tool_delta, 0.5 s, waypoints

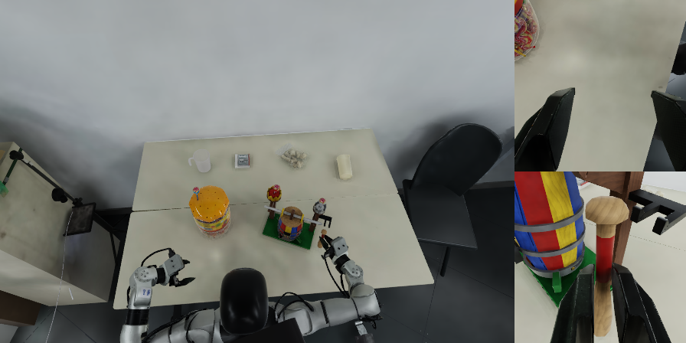R 251 1040 410, -46 23 86, 88 -3 48, 9. L -235 1023 282, 70 64 32, 43 -2 -90, 56. Camera 1159, 0 82 57, 100 0 0

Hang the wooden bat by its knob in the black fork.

R503501502495504506491 L500500500500500500501
